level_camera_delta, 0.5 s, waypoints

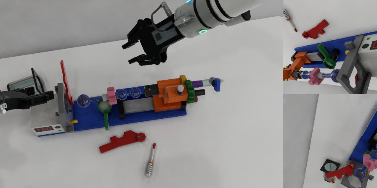R -18 524 363, -67 74 8, 40 45 -80, 25. L -230 625 320, 59 59 55, -81 44 39, 61. Camera 785, 0 89 46, 100 0 0

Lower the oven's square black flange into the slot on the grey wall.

R500500500500500500501 L458527506480446464501
